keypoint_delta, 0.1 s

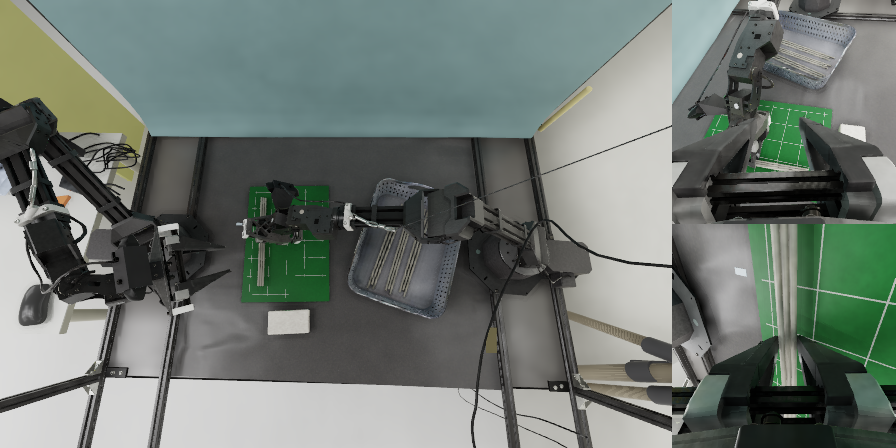R -207 782 182, -56 83 -2, 83 56 2, 17. L -216 532 82, 84 46 28, 26 12 -96, 39. Camera 809, 0 96 27, 100 0 0

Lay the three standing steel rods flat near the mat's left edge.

R500497499503501501493495500 L500500500501500496499499505
